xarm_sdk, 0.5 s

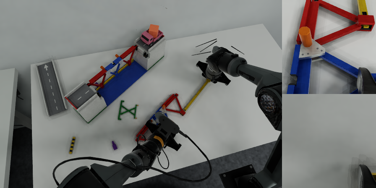R 424 -346 25, 19 -28 -94, -82 -57 0, 17. L 263 -109 21, 44 -65 -62, -82 -57 0, 20. Camera 98 54 740, 41 -11 -90, -26 -97 0
right.set_servo_cartesian([423.6, -346.0, 25.2, 179.9, -19.5, -55.0])
right.set_gripper_position(146)
left.set_servo_cartesian([262.6, -109.1, 21.3, 179.7, -51.7, -55.2])
left.set_gripper_position(170)

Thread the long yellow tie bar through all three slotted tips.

right.set_servo_cartesian([436.7, -363.9, 18.3, 179.7, -18.1, -55.1])
right.set_gripper_position(27)
left.set_servo_cartesian([262.4, -108.8, 21.3, 179.6, -51.6, -55.1])
left.set_gripper_position(69)
